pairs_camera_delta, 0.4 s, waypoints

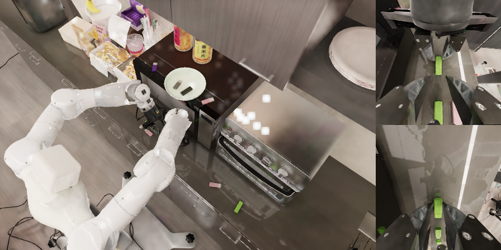R -81 82 1374, -15 38 91, -67 64 -38, 17. L -124 37 1374, 42 75 51, -67 64 -39, 32. Camera 1242, 0 -51 -86

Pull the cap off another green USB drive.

R: position x=-1 y=+1 z=+2 rotation rx=+0.0 ry=+0.0 rz=-0.1 grip=-17 | L: position x=+11 y=+23 z=+17 rotation rx=+0.0 ry=-0.1 rz=+0.1 grip=+1
